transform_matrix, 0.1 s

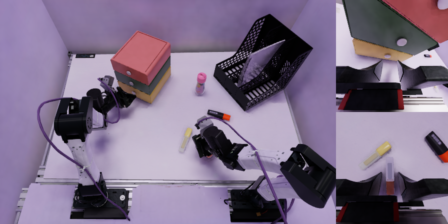R 226 -103 23, 64 38 -67, 52 -86 1, 50. L 456 221 57, 79 -59 -18, -44 -75 50, 45. Camera -171 25 972, 50 2 -86, 1 -100 -1
right matrix: 0.567 0.518 0.641 0.226 0.349 -0.855 0.383 -0.103 0.746 0.007 -0.666 0.023; gripper: 0.050
left matrix: 0.427 -0.443 0.789 0.456 0.313 -0.746 -0.588 0.221 0.849 0.498 -0.180 0.057; gripper: 0.045

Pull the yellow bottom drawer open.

right matrix: 0.567 0.517 0.641 0.226 0.349 -0.856 0.382 -0.103 0.746 0.007 -0.666 0.023
left matrix: 0.448 -0.416 0.791 0.455 0.311 -0.757 -0.574 0.223 0.838 0.503 -0.210 0.050; gripper: 0.046
